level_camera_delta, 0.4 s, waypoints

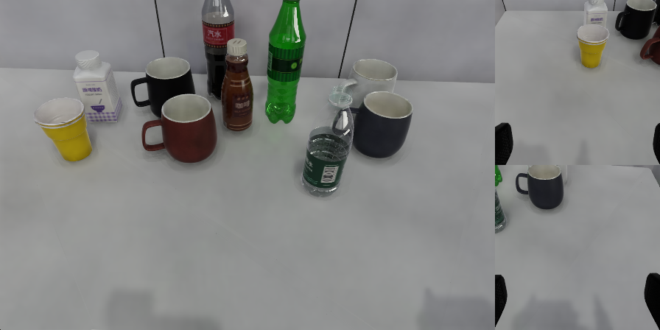R 293 207 116, 5 48 88, 100 -7 -2, 100. L -328 206 145, 4 51 86, 100 -2 -4, 100. Camera 398, 1 70 72, 100 -2 0

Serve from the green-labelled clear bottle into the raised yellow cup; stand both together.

R424523619508466505500 L517522642511504501500
